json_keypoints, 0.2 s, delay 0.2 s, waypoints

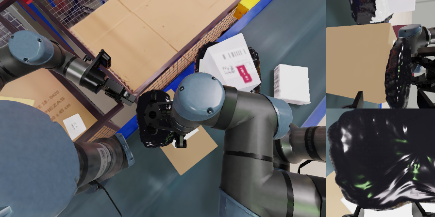R 171 -31 583, 0 5 -100, 100 1 0, 67. L 253 126 594, -38 -86 -34, -14 -31 94, 75. Camera 75 -1 1147, 27 4 -96, 5 -100 -2
{"right": {"points": [171.5, -37.0, 703.1, 127.9, -31.4, 583.3, 214.6, -30.1, 583.2]}, "left": {"points": [299.2, 229.2, 635.2, 246.8, 111.3, 638.9, 259.8, 140.8, 549.8]}}

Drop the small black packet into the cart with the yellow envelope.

{"right": {"points": [182.5, -14.3, 703.1, 139.0, -8.9, 583.3, 225.4, -7.5, 583.2]}, "left": {"points": [297.8, 224.8, 633.3, 245.1, 107.1, 636.9, 257.9, 136.8, 547.9]}}
